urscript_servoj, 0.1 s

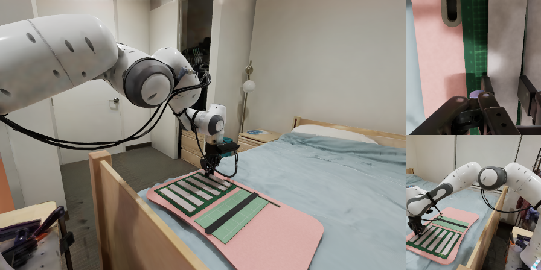R joints -1 63 20 -67 -20 125 -73, 733 160 44, -3 2 -100, -100 -8 3, 30. Camera 156 -421 458, 64 72 -26, 76 -65 7
servoj([-0.0185, 1.1011, 0.3466, -1.1640, -0.3442, 2.1823, -1.2767])
rq_move(169)

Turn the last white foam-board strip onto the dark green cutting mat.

servoj([-0.0014, 1.1419, 0.3349, -1.1165, -0.3761, 2.2028, -1.3058])
rq_move(255)
